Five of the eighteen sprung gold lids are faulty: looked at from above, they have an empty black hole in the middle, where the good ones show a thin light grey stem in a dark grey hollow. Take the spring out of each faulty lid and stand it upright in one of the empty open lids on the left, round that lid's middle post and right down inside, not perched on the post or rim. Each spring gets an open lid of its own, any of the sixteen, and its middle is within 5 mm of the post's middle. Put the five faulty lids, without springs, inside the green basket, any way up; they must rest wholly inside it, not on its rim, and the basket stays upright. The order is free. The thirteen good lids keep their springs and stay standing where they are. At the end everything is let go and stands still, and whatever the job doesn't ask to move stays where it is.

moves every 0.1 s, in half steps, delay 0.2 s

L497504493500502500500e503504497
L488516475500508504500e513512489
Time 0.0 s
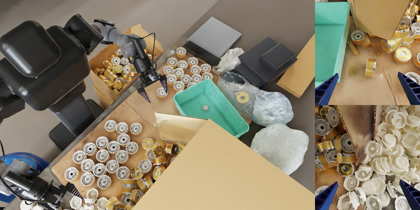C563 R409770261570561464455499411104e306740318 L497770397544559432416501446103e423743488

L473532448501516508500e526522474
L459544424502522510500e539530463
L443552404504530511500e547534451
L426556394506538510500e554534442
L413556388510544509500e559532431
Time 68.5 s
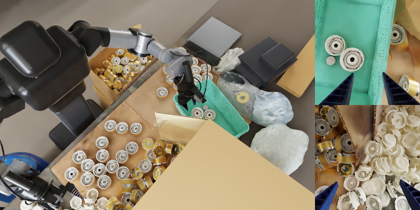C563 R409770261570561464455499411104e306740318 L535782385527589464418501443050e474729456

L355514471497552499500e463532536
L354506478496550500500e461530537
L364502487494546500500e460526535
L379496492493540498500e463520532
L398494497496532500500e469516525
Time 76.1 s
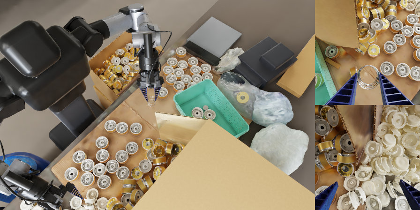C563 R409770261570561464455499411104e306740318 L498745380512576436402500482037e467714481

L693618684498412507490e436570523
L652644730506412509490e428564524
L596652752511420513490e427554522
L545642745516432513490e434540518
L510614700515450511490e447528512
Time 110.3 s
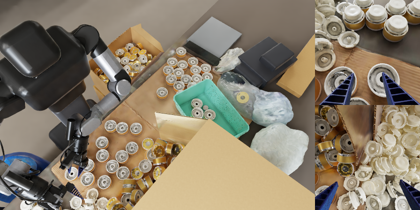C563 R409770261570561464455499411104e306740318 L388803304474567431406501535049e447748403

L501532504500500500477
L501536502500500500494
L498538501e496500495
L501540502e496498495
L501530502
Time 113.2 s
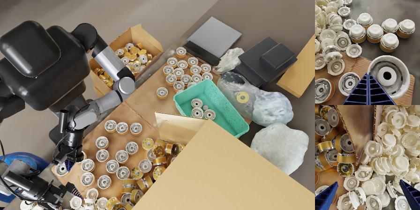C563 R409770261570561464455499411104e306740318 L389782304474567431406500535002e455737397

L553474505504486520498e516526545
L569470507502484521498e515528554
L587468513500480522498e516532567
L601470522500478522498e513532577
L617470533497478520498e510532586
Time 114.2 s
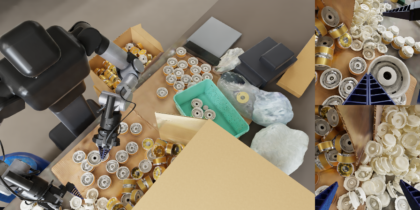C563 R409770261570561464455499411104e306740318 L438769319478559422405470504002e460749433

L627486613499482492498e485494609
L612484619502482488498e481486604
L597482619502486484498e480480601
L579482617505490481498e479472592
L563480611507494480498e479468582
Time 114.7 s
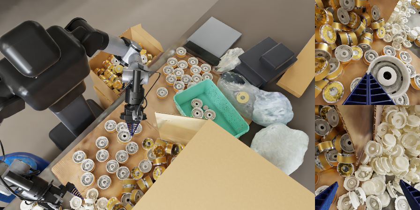C563 R409770261570561464455499411104e306740318 L469765348495560420403478490002e457747459

L547480597509498479498e479466573
L536482585510498481498e483466560
L524482572509500484498e483470550
L516486556507502486498e486474540
L512490541506502489498e490480528
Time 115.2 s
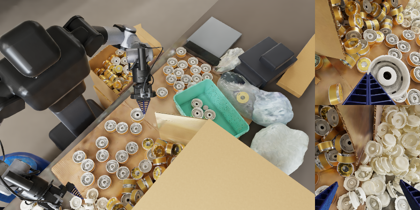C563 R409770261570561464455499411104e306740318 L480760372507565425401495487002e453740477

L505494524504500494498e495488515
L501498508e498496505
hold
hold
hold
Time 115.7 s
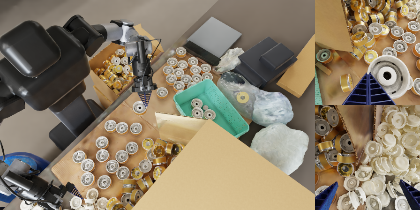C563 R409770261570561464455499411104e306740318 L481758378510567426401501487002e451737481

hold
L506500500e502500499
L526502496499492503498e505502496
L553506492497484503498e511502489
L578512491495478504498e515504483
L598516491494472507498e520506479
L616522495495466509498e524506473
L627530499495462509498e526504468
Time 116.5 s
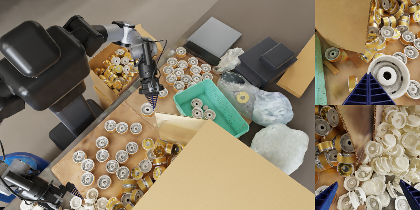C563 R409770261570561464455499411104e306740318 L497760376519565427404497472002e454737478

L635536505496460506498e529504465
L638544512498458507498e530502462
L638548518498458507498e531500460
L636550528500458504498e531498460
L628552535503460503498e531494460
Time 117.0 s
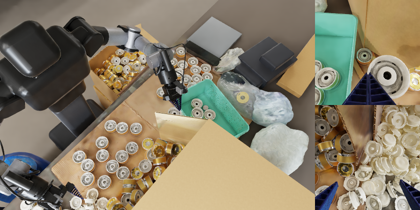C563 R409770261570561464455499411104e306740318 L532770378541565436421490439002e461738470

L618552542504462500498e531492458
L609548547506464498498e528492461
L598544552508468499498e526490462
L586536550507470497498e524488463
L572530547507474497498e520488468
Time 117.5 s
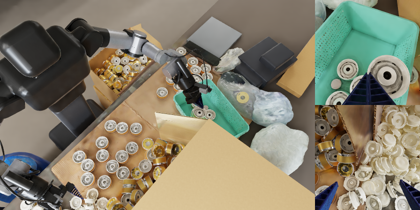C563 R409770261570561464455499411104e306740318 L562783390560567456446494416002e468736460

L556526543507480497498e517490472
L546516535505484496498e513492478
L532512526504488499498e509494484
L517506517502492499498e506496489
L507502506e503498497
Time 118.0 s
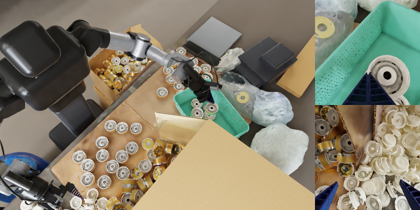C563 R409770261570561464455499411104e306740318 L576788400568567472462500408002e472734454

hold
hold
hold
hold
hold
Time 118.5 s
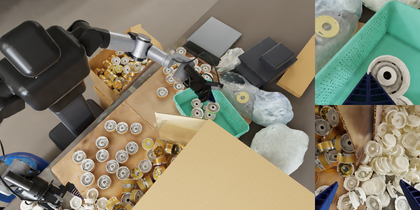C563 R409770261570561464455499411104e306740318 L577788401569567473463500407002e473734452

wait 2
L502528499
L500556500
L494574502
L499572503
L500548500
L496528501
L499508498500502500516
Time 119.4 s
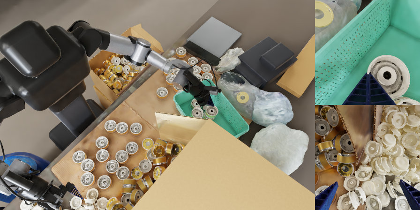C563 R409770261570561464455499411104e306740318 L577803401569567473463500407002e472736447

L499504498500502500516
L499500498502500499511
hold
L497502497
L497504499
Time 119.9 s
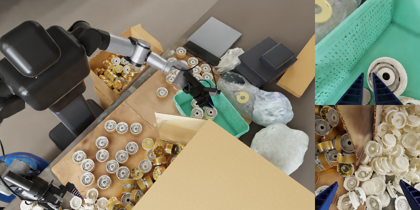C563 R409770261570561464455499411104e306740318 L577803401569567473463501407016e472737447

L497504499
L497482499
L497458499
L503438501500500500513
L500436500500500500513
L499432498499502498507
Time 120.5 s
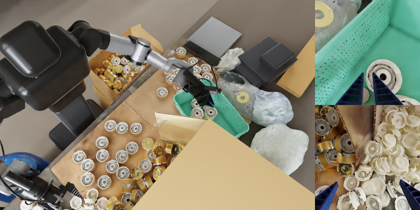C563 R409770261570561464455499411104e306740318 L577796401569567473463501407022e472735449

L499434498
L500434500500500500540
L500434500500500500540
L499432498500500500539
L499430498500500500520
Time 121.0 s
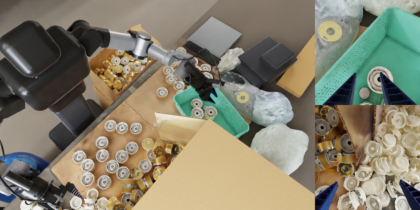C563 R409770261570561464455499411104e306740318 L577780401569567473463501407061e474730454

L501458497499502498508
L501486497
L498504501
hold
hold
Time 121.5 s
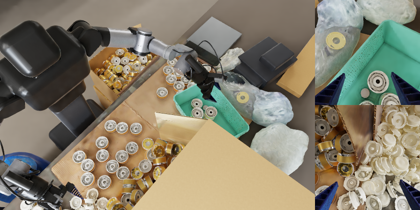C563 R409770261570561464455499411104e306740318 L577770401569567473462501407080e476727456

hold
hold
hold
hold
hold
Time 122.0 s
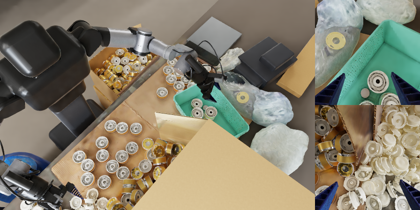C563 R409770261570561464455499411104e306740318 L577771401569567472462501407080e476727456

hold
hold
hold
hold
hold
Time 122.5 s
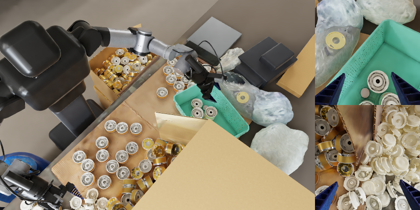C563 R409770261570561464455499411104e306740318 L577771401569567472462501407080e476727456

done
